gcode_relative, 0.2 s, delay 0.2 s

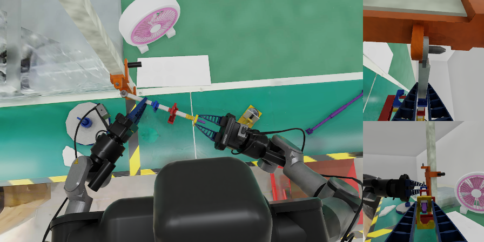R 289 -68 181, 41 88 24, 91 -42 -2, 26. L 365 102 182, 77 -63 -1, 6 6 100, 14. Camera 129 3 1147, 17 -1 -99, -8 -100 0

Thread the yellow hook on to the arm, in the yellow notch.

T1 G91 G1 X0.7 Y1.6 Z-0.3 A0.0 B0.0 C0.0 S0.0
T2 G91 G1 X0.0 Y0.0 Z0.0 A0.0 B0.0 C0.0 S0.0
